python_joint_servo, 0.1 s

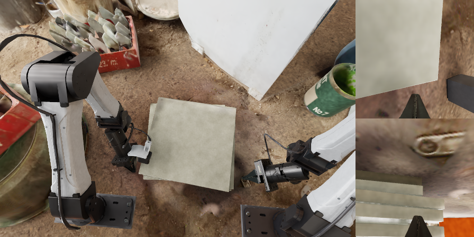R joints -26 138 29 -8 -33 42, 129 -211 69, -10 65 -75, -98 -21 -6, 0. L joints 1 143 48 -31 14 95, 131 211 55, -57 -26 -78, -82 7 57, 0. Camera 53 11 776, 38 6 -92, 7 -100 -3
right.servo_j([-0.452, 2.414, 0.512, -0.132, -0.576, 0.741])
right.gripper.move(0.000)
left.servo_j([0.018, 2.497, 0.843, -0.548, 0.250, 1.663])
left.gripper.move(0.000)

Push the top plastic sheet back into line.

right.servo_j([-0.429, 2.231, 0.467, -0.138, -0.531, 0.446])
left.servo_j([-0.041, 2.495, 0.823, -0.520, 0.292, 1.607])
